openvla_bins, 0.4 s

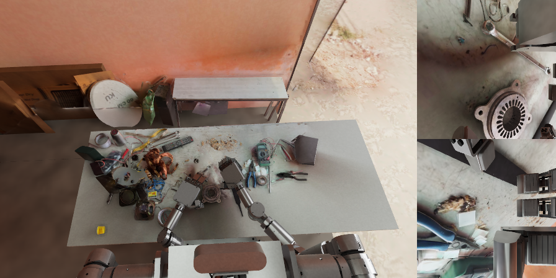R 125 185 1340, 21 15 96, 3 99 -16, 39, tips -59 -68 135, -69 -114 135, -45 -132 134, -6 -90 64. L -48 283 1250, 31 46 83, 2 -88 48, 113, tips -61 54 145, -87 180 129, -67 208 124, -11 105 32. Camera 1298, -1 -47 -88

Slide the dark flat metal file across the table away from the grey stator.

133 143 121 128 128 128 93 128 128 128 128 128 128 128 128 128 128 128 128 128 128 128 128 128 128 225 128 128 128 128 128 128 128 128 128 128 128 128
